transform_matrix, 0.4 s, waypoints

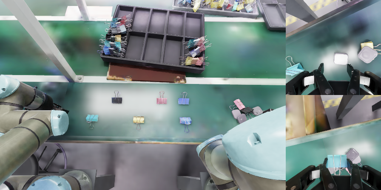R 292 -525 94, 13 5 -99, 22 97 8, 52. L 337 419 51, 13 -8 -99, 41 91 -2, 65. Camera 81 18 777, 43 1 -90, 2 -100 0
right matrix: -0.966 0.221 0.134 0.292 0.229 0.972 0.047 -0.525 -0.120 0.076 -0.990 0.094; gripper: 0.052
left matrix: -0.902 0.412 0.131 0.337 0.404 0.911 -0.082 0.419 -0.153 -0.021 -0.988 0.051; gripper: 0.065

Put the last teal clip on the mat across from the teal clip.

right matrix: -0.966 0.222 0.131 0.292 0.230 0.972 0.050 -0.525 -0.116 0.078 -0.990 0.094; gripper: 0.012
left matrix: -0.871 0.467 0.153 0.335 0.460 0.884 -0.083 0.441 -0.174 -0.002 -0.985 0.049
